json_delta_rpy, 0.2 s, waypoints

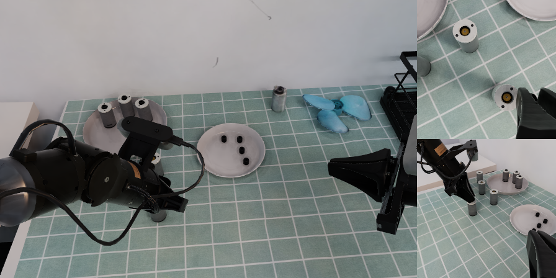R 297 -122 193, 49 81 -32, 85 -52 -1, 0. L 340 136 84, 43 -21 -88, -44 -90 0, 11. Camera 18 36 566, 67 3 -74, -1 -100 -5

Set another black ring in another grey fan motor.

{"right": {"position": {"x": 0.1, "y": -0.1, "z": 0.0}, "rotation": {"roll": 0.0, "pitch": 0.1, "yaw": 0.0}}, "left": {"position": {"x": 4.2, "y": 8.3, "z": -0.3}, "rotation": {"roll": -0.9, "pitch": -1.0, "yaw": 1.5}, "grip": 0.04}}
